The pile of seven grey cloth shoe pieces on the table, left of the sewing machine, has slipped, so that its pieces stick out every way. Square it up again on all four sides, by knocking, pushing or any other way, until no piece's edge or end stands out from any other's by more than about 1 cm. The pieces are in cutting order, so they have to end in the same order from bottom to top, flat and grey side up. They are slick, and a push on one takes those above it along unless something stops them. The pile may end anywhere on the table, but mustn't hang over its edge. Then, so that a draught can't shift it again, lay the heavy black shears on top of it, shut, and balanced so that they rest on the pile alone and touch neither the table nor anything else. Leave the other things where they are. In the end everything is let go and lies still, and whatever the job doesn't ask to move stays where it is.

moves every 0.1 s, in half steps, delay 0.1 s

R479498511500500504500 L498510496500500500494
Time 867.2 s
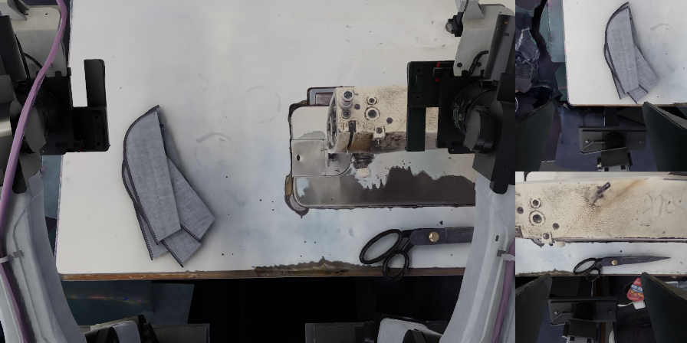C576 R563690307500587549600497504087 L448690307498589546600501503087

R456494523501500508500 L495522495500500500494
R414490538500502518500 L493540489496496498486
R387482550503506524500 L486546482496492497489
R355480548502512530500 L483556476491486493480
R338482542498518534500 L483564476489482491486
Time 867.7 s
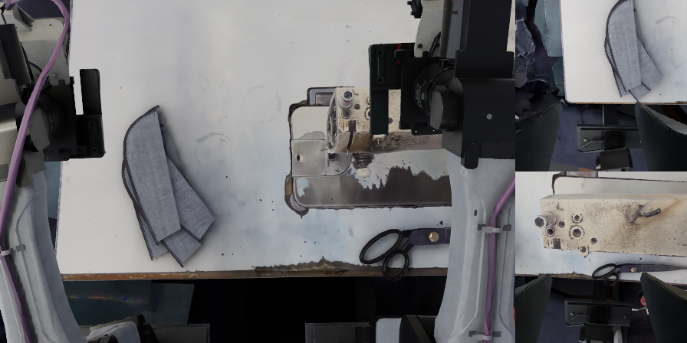C576 R549690313492588547599505509087 L446698305498591541600500506069

R326488529492524537500 L485570478489480489479
R323492519488528538500 L485570478488480487486
R323502503484534536500 L487570477488478487478
R324508493480536535500 L489568479488478487486
R329520484474544531500 L492570481488478485479
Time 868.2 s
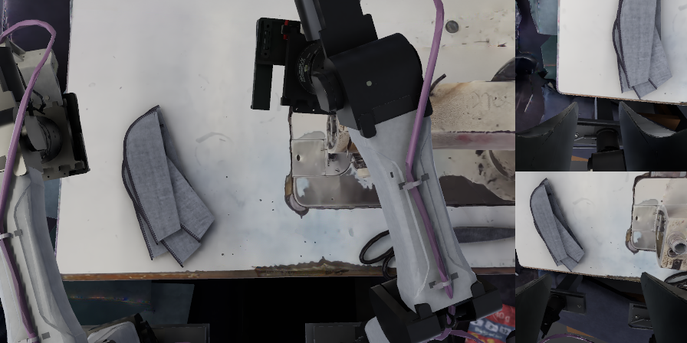C576 R512691317476589539597525502087 L442715300499596529598496519036

R333530482471552530500 L492572483488478485486
R355566483462570523500 L494576485486478486481
R373592485456584517500 L494580485484478484488
R433634498450600504500 L494584487482478484486
R477664511449608492500 L494584487482478484493
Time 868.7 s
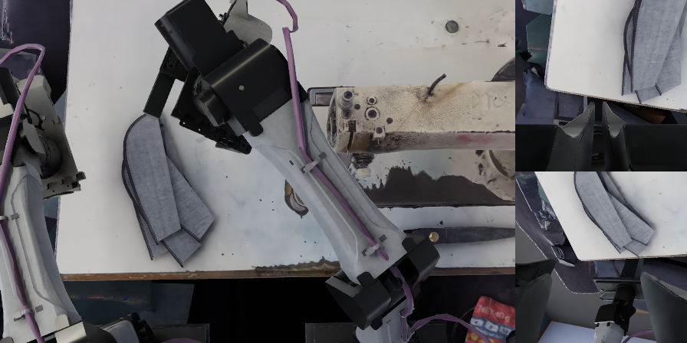C576 R480704311474593524588534466087 L440730297502598518594492533003

R512678515454600483500 L497584488484478484500
R524676515463590480500 L499584488484478484500
R531662510474570481500 L501582490484478484500
R535650510480556480500 L503580492484478484500
R533624508486538484500 L503576494488484487500
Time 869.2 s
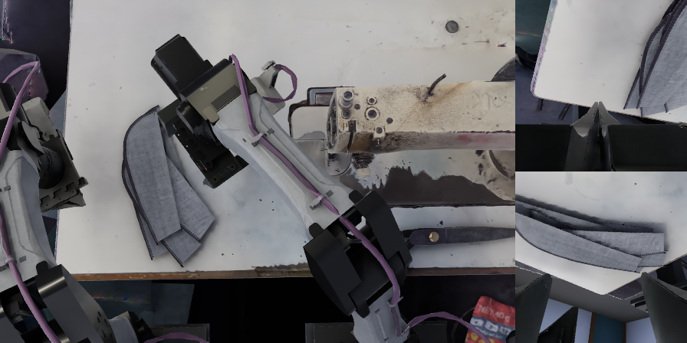C576 R481740312493600505559508420087 L438747294508600506588490546000

R531606506490526485500 L505572495495488493500
R523578507497516488500 L507560495499494494500
R515560508499510492500 L509552495499496494500
R509548509501508494500 L510544497499496494500
R509544507501506494500 L510540497499496494500
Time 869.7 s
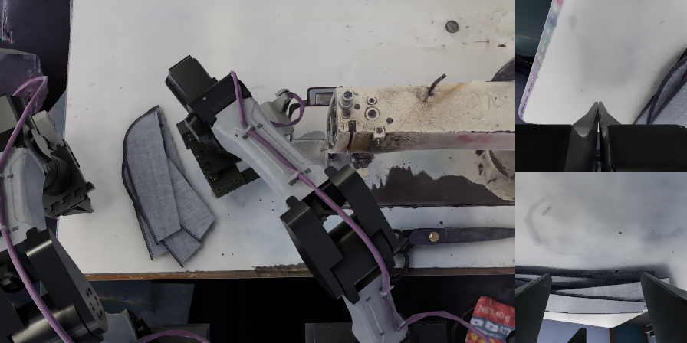C576 R484759311498600499550500413087 L438760294509599504586490550000

R509538505501506494500 L510534497499496494500
R509532507501504494500 L508530497
R509526507502504496500 L508522497
R509522507503504496500 L508518497
R509518505502504496500 L508514499
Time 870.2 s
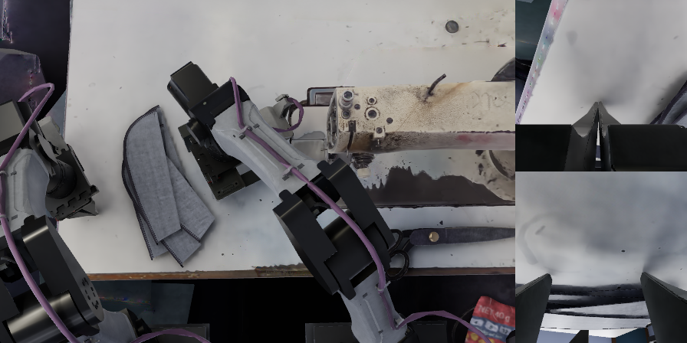C576 R484764312499600499549500413087 L438765294510599503585490551000

R509512505501504494500 L506510499
R509512507501504494500 L508510499
R509512507502504496500 L508510499
R509512507502504496500 L506510499
R509512505501504494500 L508510499
R509510505501504494500 L508510499
R507510505502504496500 L508510499
R507510507 L508510499
R509510505 L508510499
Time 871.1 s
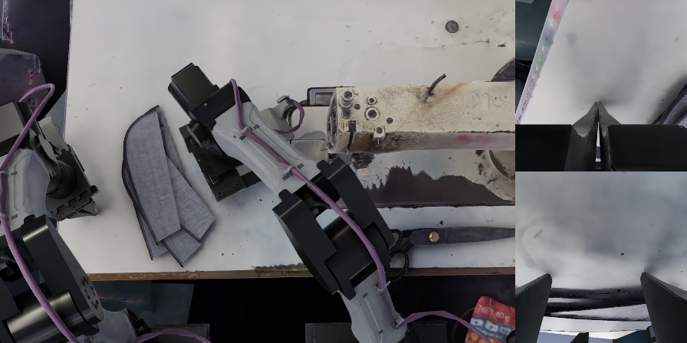C576 R484764311499600499548500412087 L438765294510599504585490551000

R507510505 L508510499
R507510505 L508510499
R507510505 L508510499
R501492510 L511492507
R498472514 L516476516
R486472522 L522474530
R477476527 L526480545
R469486524506498501500 L530494547
R468494518 L533504538
